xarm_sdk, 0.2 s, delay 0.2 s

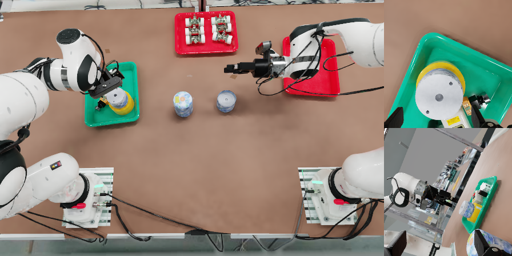R 446 -83 241, 1 100 0, 42 -1 -91, 89. L 407 402 162, 0 0 -100, -53 85 0, 89. Camera -62 34 1051, 31 2 -95, -2 -100 -3
right.set_servo_cartesian([446.3, -82.6, 240.6, -90.2, -24.7, -0.6])
right.set_gripper_position(850)
left.set_servo_cartesian([406.7, 401.8, 162.4, -179.9, 0.0, -148.0])
left.set_gripper_position(850)

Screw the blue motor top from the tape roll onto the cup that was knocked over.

right.set_servo_cartesian([449.1, -80.4, 240.1, -89.9, -25.0, -0.8])
left.set_servo_cartesian([406.7, 401.9, 162.4, -179.9, -0.1, -148.2])
